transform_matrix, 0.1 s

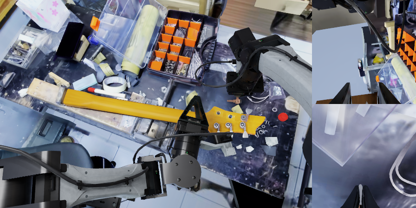R 394 -102 26, -1 -1 -100, 12 -99 1, 5. L 263 33 213, 100 -5 -3, -2 14 -99, 29. Camera 70 40 721, 32 16 -93, 20 -97 -10
right matrix: 0.992 0.123 -0.011 0.394 0.123 -0.992 -0.010 -0.102 -0.012 0.008 -1.000 0.026; gripper: 0.005
left matrix: -0.049 -0.020 0.999 0.263 -0.989 0.143 -0.046 0.033 -0.142 -0.990 -0.027 0.213; gripper: 0.029

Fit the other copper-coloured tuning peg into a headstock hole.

right matrix: 0.997 -0.064 -0.035 0.390 -0.063 -0.998 0.024 -0.102 -0.036 -0.022 -0.999 0.061; gripper: 0.000
left gripper: 0.030
